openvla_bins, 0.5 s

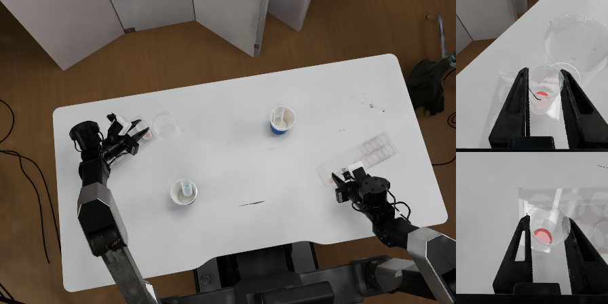R 330 66 1124, -31 -51 80, 91 -40 10, 29. L -261 -76 1152, 60 -53 60, 74 65 -16, 29. Camera 1210, 0 -26 -97

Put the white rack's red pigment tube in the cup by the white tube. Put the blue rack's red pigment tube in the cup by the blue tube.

128 118 93 128 128 128 50 129 115 88 127 128 128 48
